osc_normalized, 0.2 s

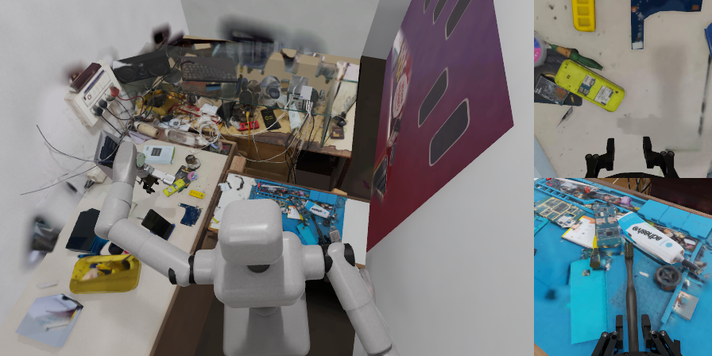R 182 -290 15, 79 22 -57, 27 -96 1, 22. L 468 492 104, 0 0 -100, -94 35 0, 35. Camera -193 -19 1330, 48 -2 -88, -6 -100 -1

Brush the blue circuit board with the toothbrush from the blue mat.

[-0.001, -0.002, -0.002, 0.000, 0.000, 0.000, 0.25, 0.000, 0.000, 0.000, 0.000, 0.000, 0.000, -0.04]
